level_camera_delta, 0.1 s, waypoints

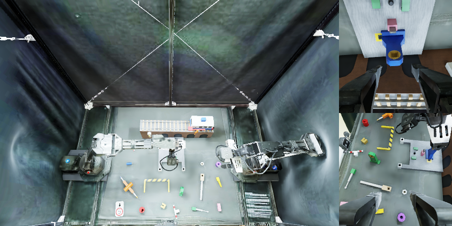R 244 943 198, -59 80 -6, -12 -1 99, 43. L 13 1105 336, -2 96 26, -100 -2 -2, 44. Camera 1228, 0 90 44, 100 0 0

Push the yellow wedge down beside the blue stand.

R500520490507487494501 L500498500499500499501
